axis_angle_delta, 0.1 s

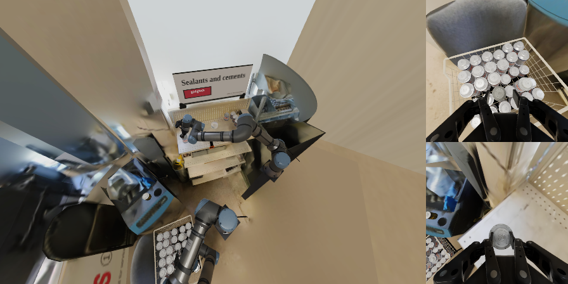R 818 118 97, 31 13 -94, 38 -93 0, 42. L 61 757 -412, 31 35 -88, 75 -66 1, 60. Camera 31 403 1072, 44 -39 -81, -66 -76 0

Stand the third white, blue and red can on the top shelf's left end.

right position: 0.0 0.1 -1.0; rotation: 0.60 -0.79 -0.16 0.2; gripper: 2.6
